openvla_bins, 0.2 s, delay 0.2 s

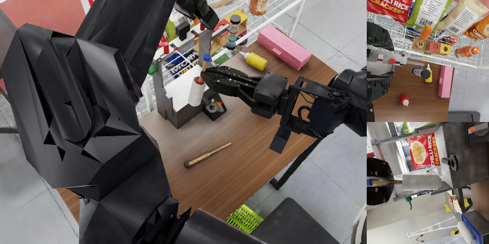R 51 -104 673, -86 -35 37, -51 59 -62, 7. L 39 -217 670, 33 8 94, 77 55 -32, 42. Camera 774, -1 -49 -87

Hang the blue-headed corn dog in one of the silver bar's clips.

128 117 138 130 141 132 0 128 128 128 128 128 128 115
